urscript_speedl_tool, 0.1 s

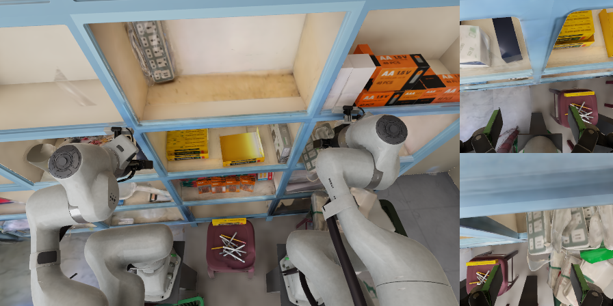R 356 712 468, 2 89 46, 100 -2 -2, 87. L -333 706 386, 1 89 46, 100 -2 1, 87. Camera 984, -1 85 53, 100 1 0

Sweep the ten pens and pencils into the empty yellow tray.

speedl(in_tool([0.000, 0.000, 0.000, 0.00, 0.00, 0.00]), a=5) # right
rq_move(0) # right
speedl(in_tool([-0.024, 0.132, 0.020, 0.04, 0.00, -0.09]), a=5) # left
rq_move(17) # left
